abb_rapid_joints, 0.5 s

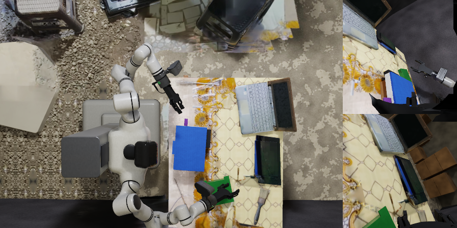R joints 26 100 -76 -113 -140 -82 124, 492 -210 139, 75 26 -60, 66 -30 69, 62. L joints 11 -102 33 116 60 108 -196, 229 195 221, 51 -81 -28, -25 -45 86, 40. Camera 201 215 1998, -1 -3 -100, 100 0 -1
T_ROB_R: MoveAbsJ [25.8,99.7,-76.4,-113.4,-140.1,-81.6,124.2], vmax, fine, tool0;
T_ROB_R: g_MoveTo 62.0;
T_ROB_L: MoveAbsJ [10.6,-102.3,33.2,116.5,60.3,108.2,-196.2], vmax, fine, tool0;
T_ROB_L: g_MoveTo 40.4;

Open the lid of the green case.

T_ROB_R: MoveAbsJ [30.2,99.2,-84.6,-114.1,-146.3,-85.0,122.0], vmax, fine, tool0;
T_ROB_L: MoveAbsJ [20.2,-113.4,43.6,116.7,60.0,110.3,-191.7], vmax, fine, tool0;
T_ROB_L: g_MoveTo 39.5;
